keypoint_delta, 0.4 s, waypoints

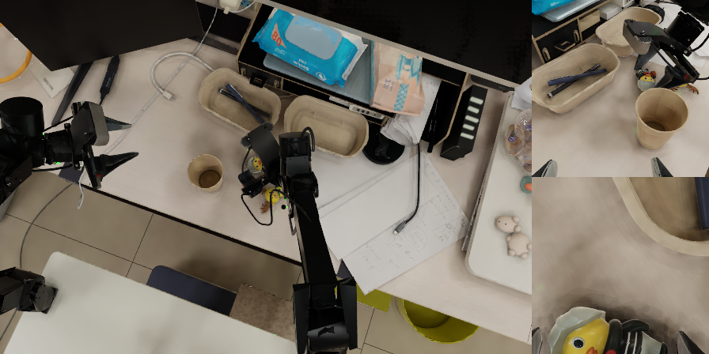R -5 1026 273, -39 82 42, 81 8 59, 81. L -256 842 267, 86 45 26, 32 -6 -95, 58. Camera 1044, 0 97 23, 100 0 0

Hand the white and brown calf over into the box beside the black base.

R521444478498497509510494509 L633495510456567478439580479
